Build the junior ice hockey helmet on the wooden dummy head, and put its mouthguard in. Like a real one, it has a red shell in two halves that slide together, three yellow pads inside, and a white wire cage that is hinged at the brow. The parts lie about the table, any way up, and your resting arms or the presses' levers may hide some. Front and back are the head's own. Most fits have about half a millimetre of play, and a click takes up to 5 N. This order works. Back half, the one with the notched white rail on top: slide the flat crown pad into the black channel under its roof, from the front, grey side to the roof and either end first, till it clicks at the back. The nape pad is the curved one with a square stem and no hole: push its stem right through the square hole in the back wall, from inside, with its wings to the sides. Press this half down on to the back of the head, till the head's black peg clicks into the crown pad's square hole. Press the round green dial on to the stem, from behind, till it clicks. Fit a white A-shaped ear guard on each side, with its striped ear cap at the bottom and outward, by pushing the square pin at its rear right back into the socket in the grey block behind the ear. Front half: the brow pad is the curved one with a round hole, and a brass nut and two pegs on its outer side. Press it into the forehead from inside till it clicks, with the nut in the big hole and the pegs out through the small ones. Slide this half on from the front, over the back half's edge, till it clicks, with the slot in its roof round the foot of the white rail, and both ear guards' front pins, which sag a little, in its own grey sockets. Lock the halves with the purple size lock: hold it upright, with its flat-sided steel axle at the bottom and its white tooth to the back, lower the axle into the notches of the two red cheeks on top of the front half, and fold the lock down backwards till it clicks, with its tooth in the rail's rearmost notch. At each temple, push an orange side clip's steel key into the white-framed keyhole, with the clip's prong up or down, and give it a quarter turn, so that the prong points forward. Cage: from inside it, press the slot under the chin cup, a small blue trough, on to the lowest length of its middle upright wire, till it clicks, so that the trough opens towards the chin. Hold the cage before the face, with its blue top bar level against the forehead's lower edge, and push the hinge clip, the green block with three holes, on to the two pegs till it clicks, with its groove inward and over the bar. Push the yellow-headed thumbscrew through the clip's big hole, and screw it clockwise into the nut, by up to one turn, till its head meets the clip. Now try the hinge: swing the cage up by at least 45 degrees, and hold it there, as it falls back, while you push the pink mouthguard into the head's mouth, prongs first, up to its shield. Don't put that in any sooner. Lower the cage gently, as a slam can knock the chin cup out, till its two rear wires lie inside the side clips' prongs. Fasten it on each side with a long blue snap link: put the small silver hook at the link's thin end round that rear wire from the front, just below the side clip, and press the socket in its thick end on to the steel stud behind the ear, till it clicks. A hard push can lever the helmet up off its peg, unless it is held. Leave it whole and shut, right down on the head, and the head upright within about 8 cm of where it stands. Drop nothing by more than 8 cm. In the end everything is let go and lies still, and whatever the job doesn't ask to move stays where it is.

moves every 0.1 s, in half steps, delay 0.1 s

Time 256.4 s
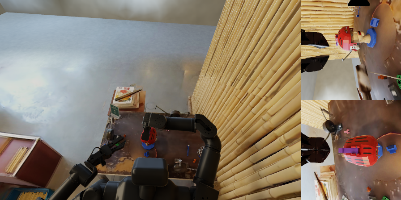C549 R507742407512585551403499524000e581668344 L458751374570525567432494573026e378719254

L495522546480502531500
L493528546478504530500
L491530547478502530500
L489532547478502530500
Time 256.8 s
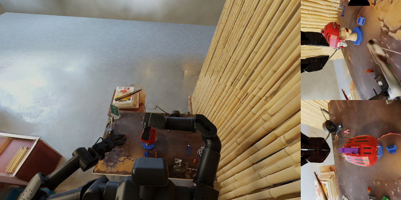C549 R507742407512585551403499524000e581668344 L458757382563551559434494575026e371708279

L489536545476502530500
L489540547476502530500
L489542547476502530500
L487548544476500530500
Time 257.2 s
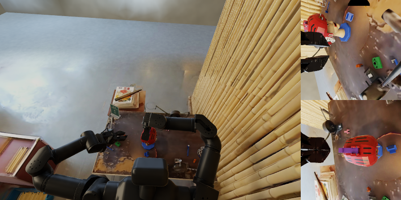C549 R507742407512585551403499524000e581668344 L457765391551572547437495577026e374689305

L487548544476500530500
L487550544474502530500
L489550545474502530500
L489552545476500530500
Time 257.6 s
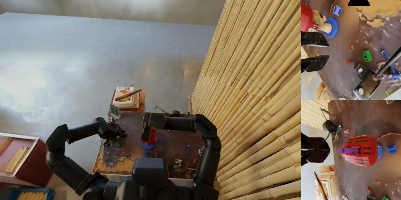C549 R507742407512585551403499524000e581668344 L455775399535589531439496579026e390676328

L490556543476500530500
L490558541476500528500
L489554537479500524500
L488542528484500519500
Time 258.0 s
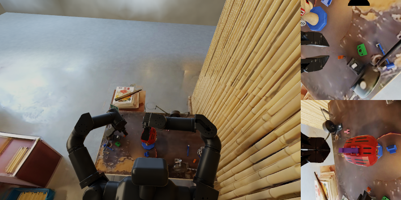C549 R507742407512585551403499524000e581668344 L453786407516598514441499580026e412674345

L492534521489500516500
L493530517491500513500
L493528513492500509500
L494524511495498507500
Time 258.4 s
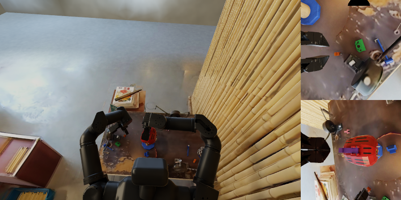C549 R507742407512585551403499524000e581668344 L452793411507600505441500581026e427679352

L494518509497498507500
L497514507497500506500
L497514506495500505500
L497514506495500505500
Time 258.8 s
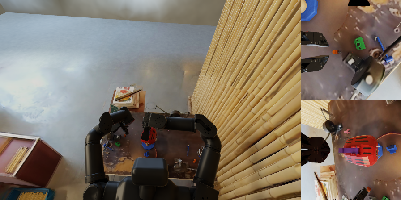C549 R507742407512585551403499524000e581668344 L452796412503600502441500580026e433683354

L497514507497500506500
L495510505
L498506502
Le498510502
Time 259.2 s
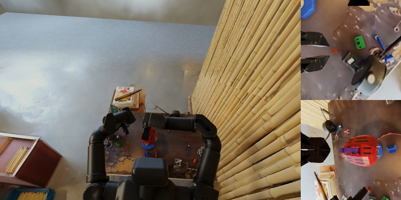C549 R507742407512585551403499524000e581668344 L451798413500600500440500580026e437686355

Le498510502
L504500499
hold
hold
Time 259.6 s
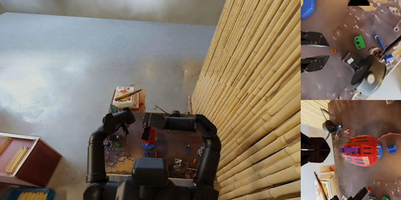C549 R507742407512585551403499524000e581668344 L451799413500600500441500580026e436687355

hold
hold
hold
hold
hold
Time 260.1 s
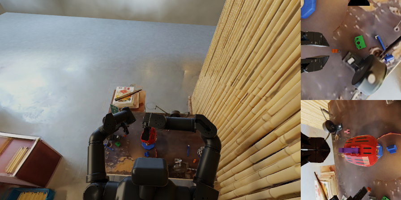C549 R507742407512585551403499524000e581668344 L452798413500600500441500580026e437688355

L500520500498502502500
L502536500
L502542498
L500530500
L500524500
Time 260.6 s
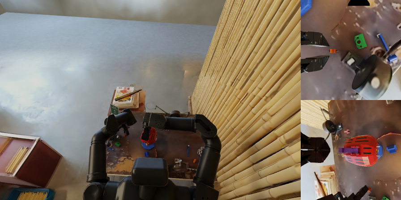C549 R507742407512585551403499524000e581668344 L452804414500600499441500581026e439692355

L502520500
L500518500
L500516500e494520499
L500514500e490518498
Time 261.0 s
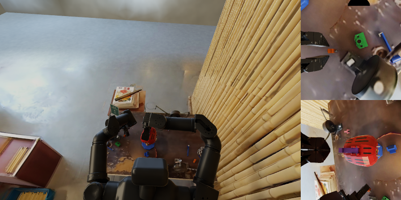C549 R507742407512585551403499524000e581668344 L451808414499600500441500581026e440695355

L507514495
L504514499
L502512500
L502506500
